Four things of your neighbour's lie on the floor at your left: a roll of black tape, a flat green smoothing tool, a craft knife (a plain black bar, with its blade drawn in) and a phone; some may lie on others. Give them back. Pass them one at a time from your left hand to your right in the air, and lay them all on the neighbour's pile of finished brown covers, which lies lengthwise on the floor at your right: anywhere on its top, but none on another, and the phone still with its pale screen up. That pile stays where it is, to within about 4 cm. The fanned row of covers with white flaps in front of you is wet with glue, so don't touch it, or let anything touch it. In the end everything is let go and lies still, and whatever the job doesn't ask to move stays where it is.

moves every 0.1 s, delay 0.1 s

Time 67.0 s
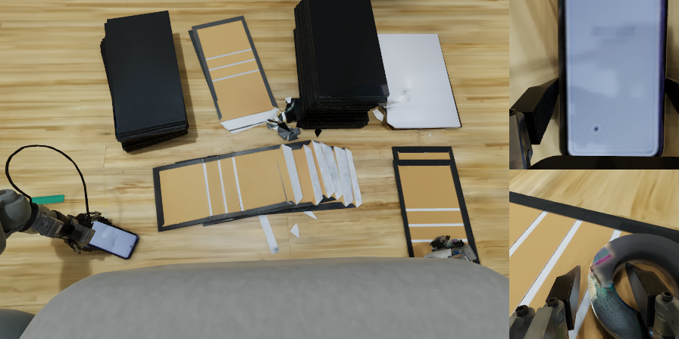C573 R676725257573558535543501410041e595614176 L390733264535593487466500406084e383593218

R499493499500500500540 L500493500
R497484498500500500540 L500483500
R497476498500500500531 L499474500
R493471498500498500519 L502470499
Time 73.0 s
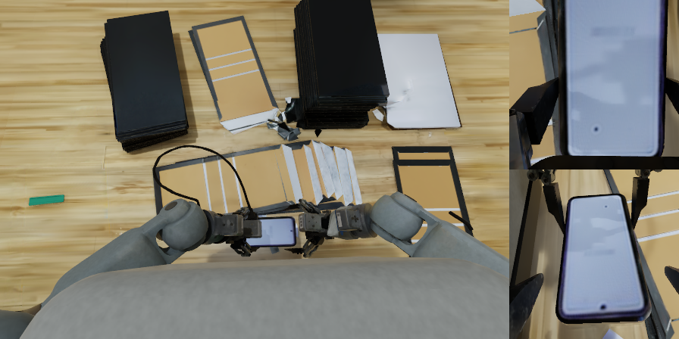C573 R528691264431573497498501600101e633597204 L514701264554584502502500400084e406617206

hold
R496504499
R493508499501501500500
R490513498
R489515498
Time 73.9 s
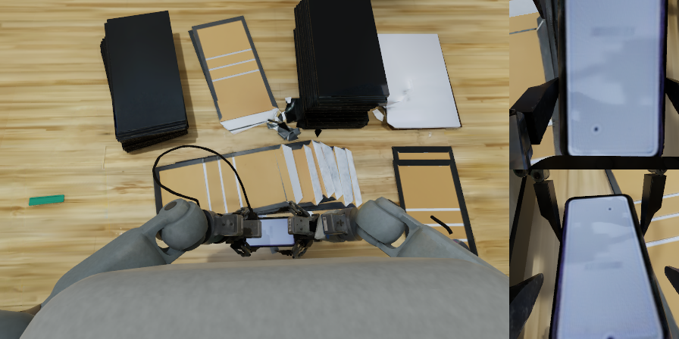C573 R522697263431573498498500600101e629603204 L514701264554584501502500400084e406617206

R495507501
R496507501
R497505500
R498505500
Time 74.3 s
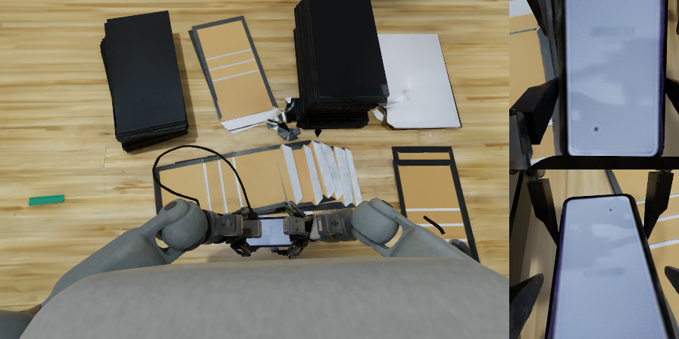C573 R520699263431572498498500600101e627605204 L514701264554584501502500400084e406617206

R497506501
R498504501
R500502500
R501502500
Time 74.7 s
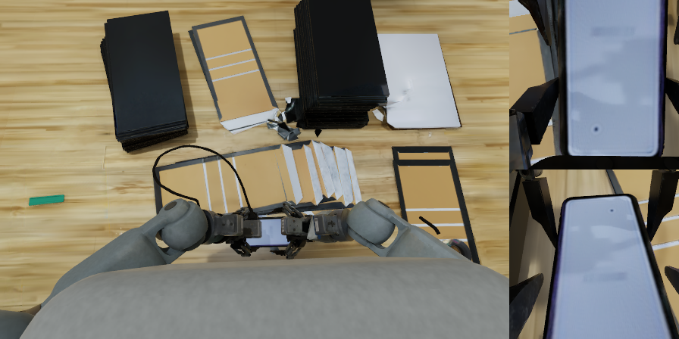C573 R519700263431572498498500600101e626606204 L514701264554584501502500400084e406617206

hold
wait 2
R501501500500501501460
R501500500500501501460
R501500500500500500460
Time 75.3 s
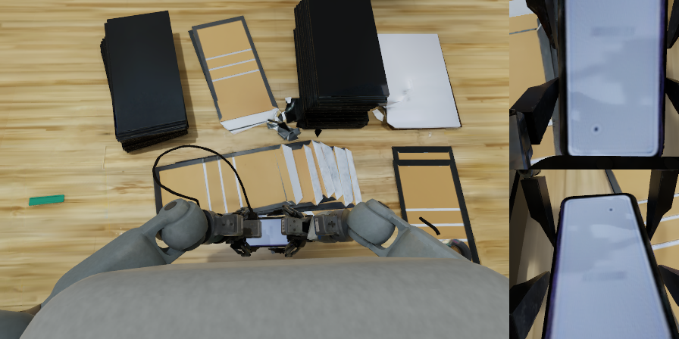C573 R519700263431572499499500600087e626606204 L514701264554584501502500400084e406617206

R501500500500500500460
R501500500500500500460
R500500500500500500460
hold
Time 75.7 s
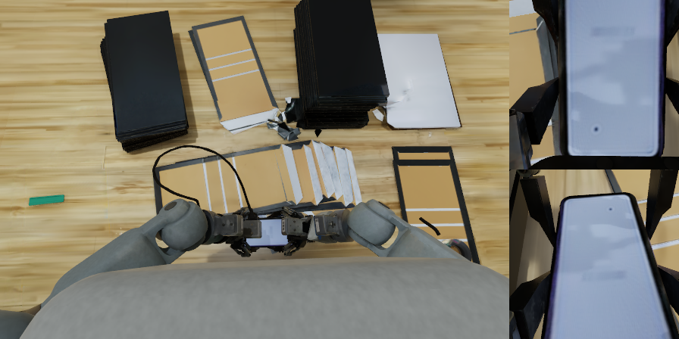C573 R519700263431572499499500600083e626606203 L514701264554584501502500400084e406617205

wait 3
L500500500500499500519
L500500500500499500519
L500500500500500500517
L500501499499500500506
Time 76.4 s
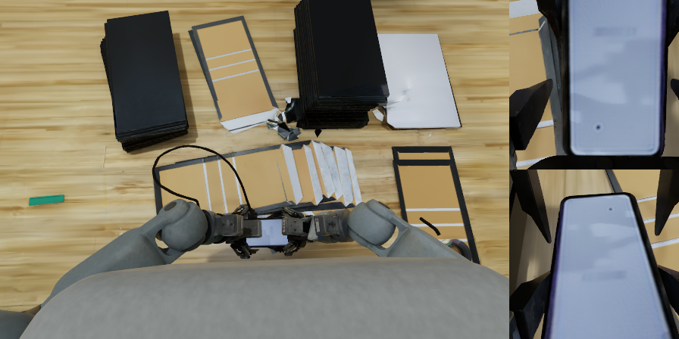C573 R519701263431572499499500600083e626606203 L514700264555584502502501400098e406617205

hold
hold
hold
R503499500 L498497500
R507499501 L496494500
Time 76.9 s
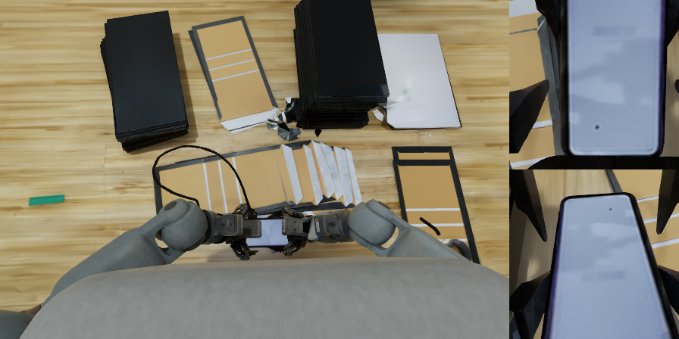C573 R519700263431572499499500600083e626606203 L514701264555584501502500400101e406617205

R517500501 L490487500
R524501501 L485482499500498500500
R532502501500504499490 L479483502501494500500e491486478
R534502501500508500490 L475486503501491500500e493484471
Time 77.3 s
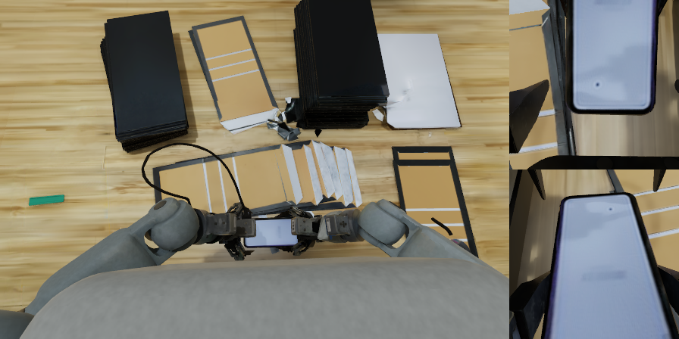C573 R526700263430572500500500600083e629601203 L510696264554584503505500400101e402613203

R535502499499511500490 L469494504500486500500
R534502498499513500490 L466499506500483501500
R533502498500515500490 L464503504499482501500
R533503497500516500490 L465503504499482500500
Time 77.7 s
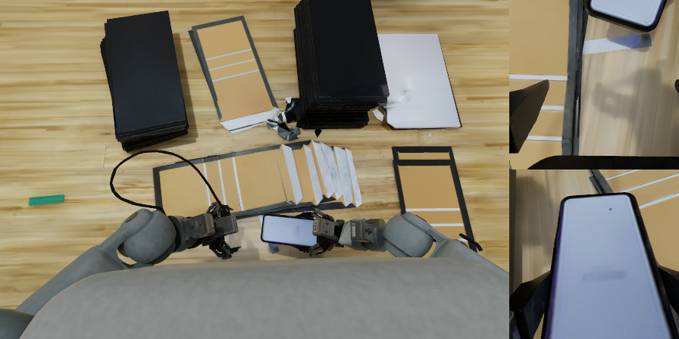C573 R539700264431571512517500599083e634592197 L498693267553584514526500403101e401606190

R533503496500515501490 L463503505500481501500e511483461
R533502496500515501490 L464503505500481501500e516485461
R534503497499516500490 L466503504500481500500
R534503497499516500490 L464503506500481500500
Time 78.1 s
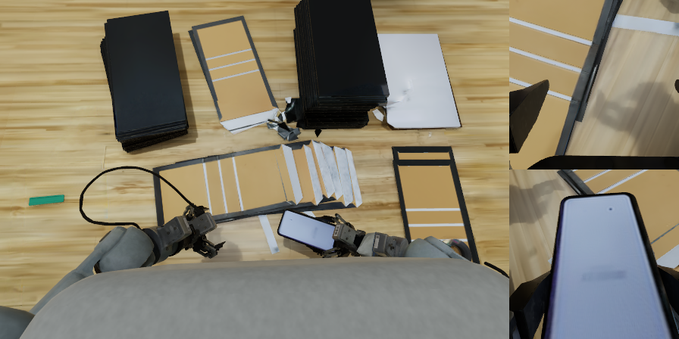C573 R552700264434570527539500592083e636583190 L483695269547584528551500414101e404600176

R534502497500515500490 L464504505499481500500
R533502497500515500490 L463504505499481501500
R533502497500516500490 L463504505499482501500
R533502498501516500490 L463504505499482501500
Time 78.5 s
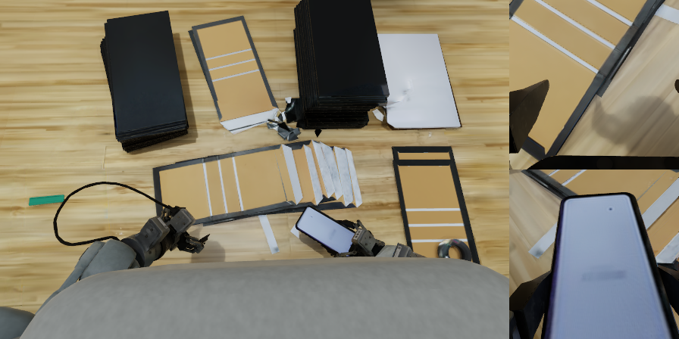C573 R565701264441569542558501581083e635577183 L470696272538584539572500431101e412596166

R533502497501516501490 L462505506500481501500
R534502497500516501490 L464505505500481501500
R534503498500516500490 L464505504499481500500
R534502499501516500490 L463504505499481500500
